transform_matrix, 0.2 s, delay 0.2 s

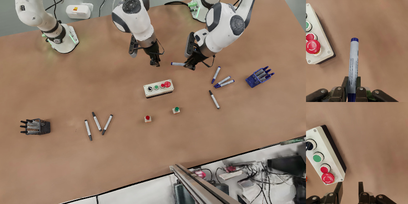R 401 43 184, 16 26 -95, -95 32 -7, 30. L 441 201 162, -17 -29 -94, -89 45 2, 15. Camera 827 -93 951, -26 7 -96, 24 97 0
right matrix: -0.286 -0.945 0.156 0.401 -0.910 0.319 0.264 0.043 -0.299 -0.066 -0.952 0.184; gripper: 0.030
left matrix: -0.418 -0.893 -0.167 0.441 -0.844 0.450 -0.292 0.201 0.336 0.019 -0.942 0.162; gripper: 0.015

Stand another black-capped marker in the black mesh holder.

right matrix: -0.085 -0.984 0.156 0.413 -0.960 0.123 0.252 0.005 -0.267 -0.128 -0.955 0.181
left matrix: -0.428 -0.894 -0.133 0.455 -0.876 0.447 -0.180 0.239 0.220 0.040 -0.975 0.167; gripper: 0.000
